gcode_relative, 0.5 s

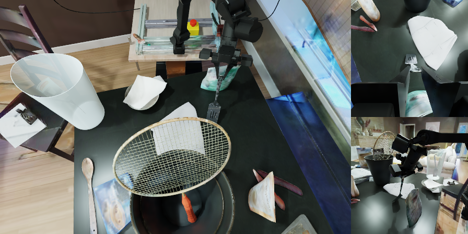R 365 159 242, 52 -11 -85, -28 -96 -5, 18. Camera 826 -6 834, -44 -2 -90, 1 100 -2

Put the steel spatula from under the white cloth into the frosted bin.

G91 G1 X-11.9 Y-27.2 Z62.9 A-3.4 B-16.3 C12.1 S13.1
